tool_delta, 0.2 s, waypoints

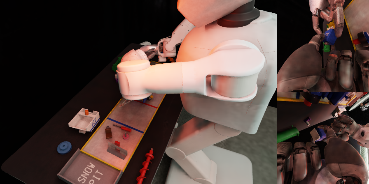R -12 644 956, -60 65 -47, 64 3 -77, 50, tips -59 -63 199, -55 -124 200, -28 -77 96, -8 -81 90, 9 -89 81. L -31 634 933, 31 26 91, -26 95 -18, 32, tips -54 73 196, -52 114 196, -29 79 95, -10 81 92, 9 87 82. Camera 765, 0 68 73, 100 0 0

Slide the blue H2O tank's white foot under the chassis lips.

R499501491500500500502t500500500i500500500 L500500500500500500468r500500500l500500500
